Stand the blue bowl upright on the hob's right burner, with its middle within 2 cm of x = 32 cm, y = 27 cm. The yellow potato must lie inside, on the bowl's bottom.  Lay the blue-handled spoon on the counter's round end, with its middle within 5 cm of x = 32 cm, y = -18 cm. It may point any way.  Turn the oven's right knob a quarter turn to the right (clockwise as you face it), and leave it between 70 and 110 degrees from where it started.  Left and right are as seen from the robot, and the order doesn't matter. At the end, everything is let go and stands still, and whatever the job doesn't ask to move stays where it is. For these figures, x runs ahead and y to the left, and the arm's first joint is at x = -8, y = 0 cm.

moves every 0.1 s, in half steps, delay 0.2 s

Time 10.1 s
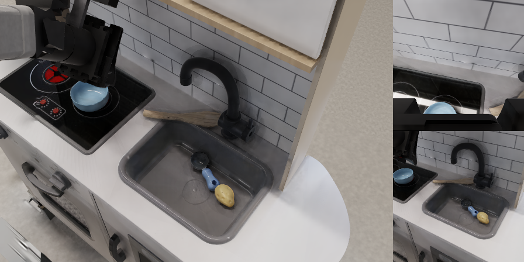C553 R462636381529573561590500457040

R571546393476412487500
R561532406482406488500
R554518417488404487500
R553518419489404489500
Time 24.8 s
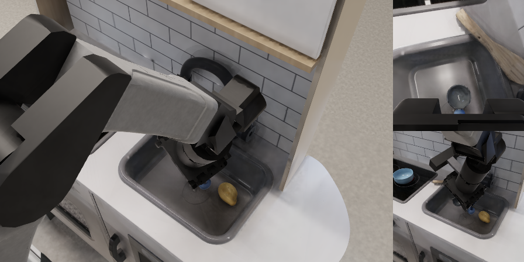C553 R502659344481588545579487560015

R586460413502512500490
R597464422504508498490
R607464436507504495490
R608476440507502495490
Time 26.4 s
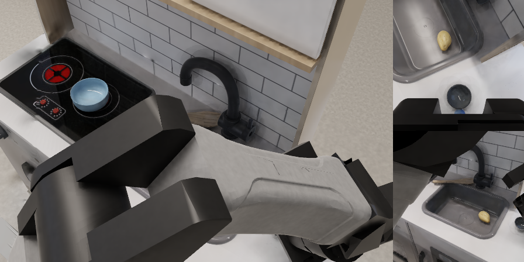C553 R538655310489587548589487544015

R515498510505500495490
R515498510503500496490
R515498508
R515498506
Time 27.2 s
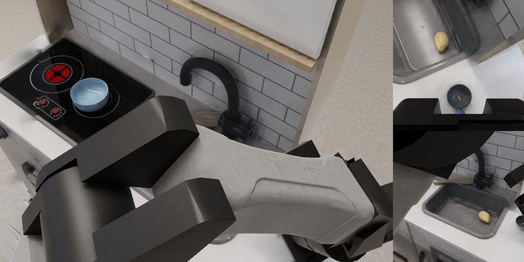C553 R539655312489586549589486544015

R504498500
hold
hold
hold
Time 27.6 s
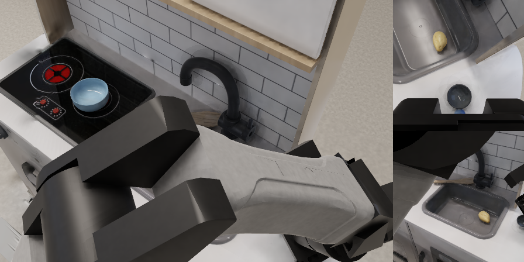C553 R540655312490586549588485544015

R500498498500500500527
R500498498500500500527
R500498498500500500525
R494500497
R489502495
R489502495
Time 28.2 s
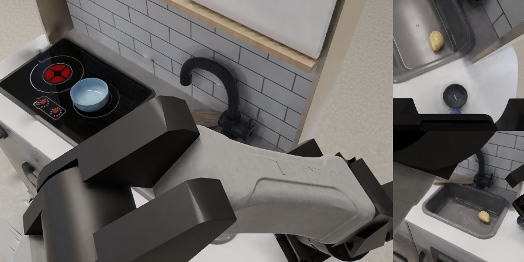C553 R541654312492586550588483544043

R489502495
R491488495498502502500
R494474497500502500500
R488448487501502496500
R483424478501504494500
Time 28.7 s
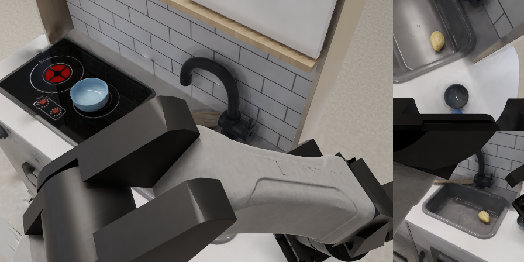C553 R541655312491586550588484545042

R457410475499504490500
R435402478497504490500
R412438519489502489500
R402476558483504492500
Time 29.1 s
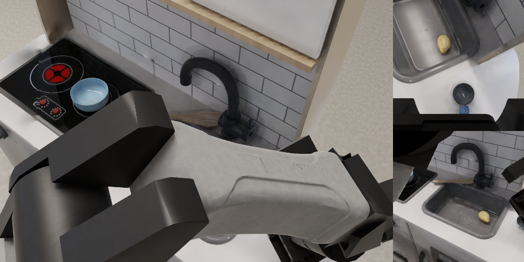C553 R536649310491586550588484544042

R404518600479504491500
R422536618480506488500
R470536604488514481500
R509536590493518479500
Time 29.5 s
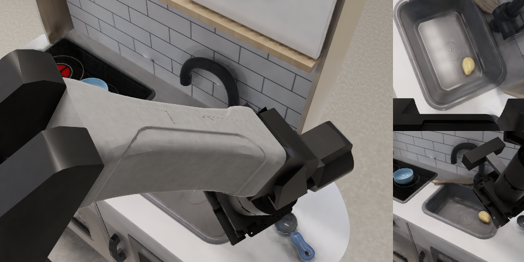C553 R517648319487591540586490550042

R534542562498518482500
R542540545498516486500
R543512535502512486500
R542490531508508485500
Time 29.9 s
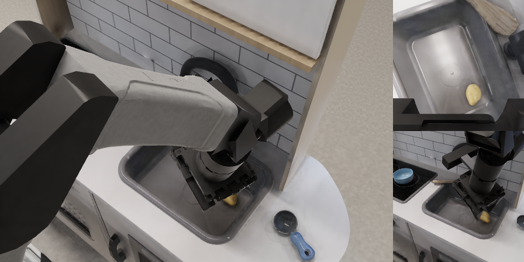C553 R511656331491594533587492549042

R534480528508506485500
R527482523508504487500
R523482521507504489500
R523484521507502489500
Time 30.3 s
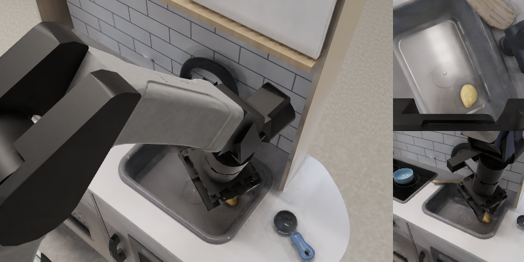C553 R513658332493594533588490546042

R518484518505502491500
R514486514505500493500
R507492507
R502494502
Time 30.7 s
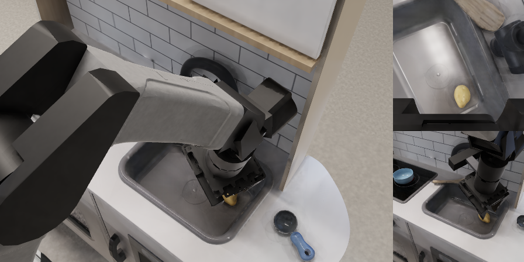C553 R516657334497594534588486545042

R500496500
R500496498
R500496498
R500496500
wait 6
R497506508500500500508
R496514517502500498508
R495530527502500498505
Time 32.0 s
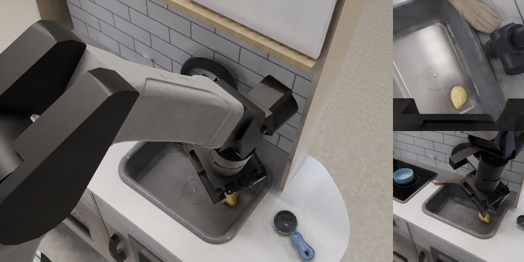C553 R517657335498594535588485544043

R494544537
R495560529
R496572517
R499570504495504505500
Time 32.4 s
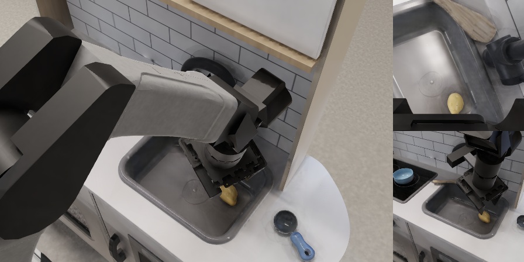C553 R516658339500593538587482545050

R500562498495504505500
R498554498494504503500
R498546498
R498538498
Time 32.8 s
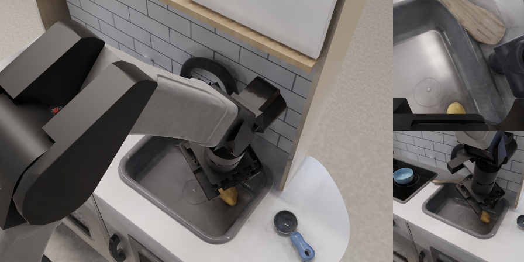C553 R516664341499593537588483545050

R496534497
R493536495497500504500
R491536493495500505500
R491532493495500505500
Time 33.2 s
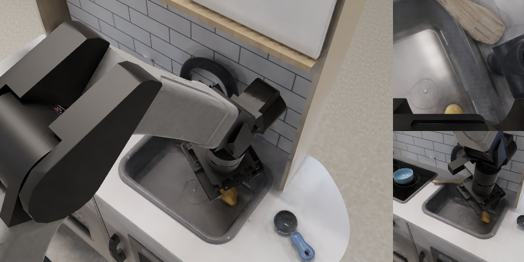C553 R517665342500593537588482544050

R493518495
R496506499
hold
hold
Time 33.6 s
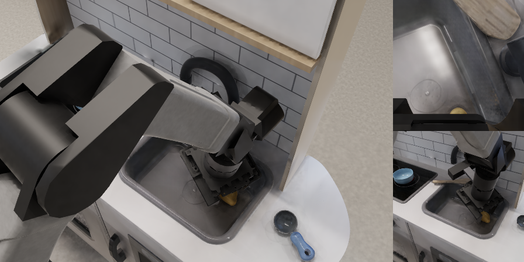C553 R516669341498594535588485545050

hold
R498500496
R498500496
R498500496500500502460
R498502496500500502460
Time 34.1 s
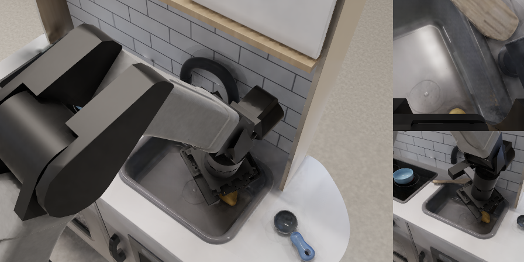C553 R516669341499594535588484545050

R498502496500500502464
R498502496500500502476
R498502496500500502477
R498500496500500502477
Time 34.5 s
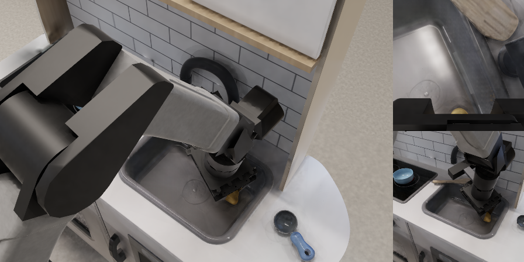C553 R516669341499594535588484545024

hold
R496480499
R496460499502502502490
R481424508506506503490
R466388518511510505490
R433378546521516506490
R402388570527520507490
R369422585530522512490
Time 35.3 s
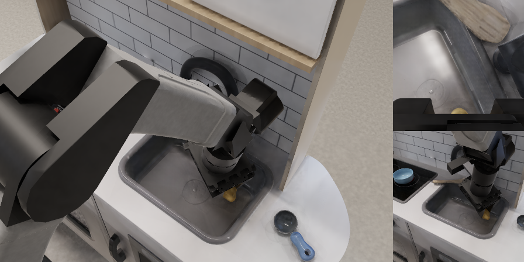C553 R514662341499593536590484541024

R362448593532524514490
R371456598534528514490
R382448605536532512490
R391434612538534511490
